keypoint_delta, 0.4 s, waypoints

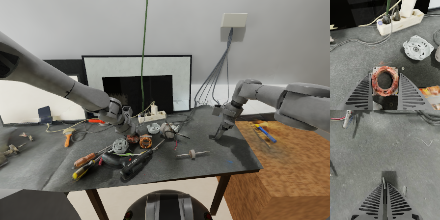R 324 545 638, -20 98 7, 36 0 93, 7. L -190 531 633, 6 84 54, 99 0 -11, 71. Base. Camera 563, 0 48 87, 100 -1 0

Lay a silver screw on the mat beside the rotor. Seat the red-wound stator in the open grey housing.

R498499499503500507498500495 L508481504460500504542501495 B500500500
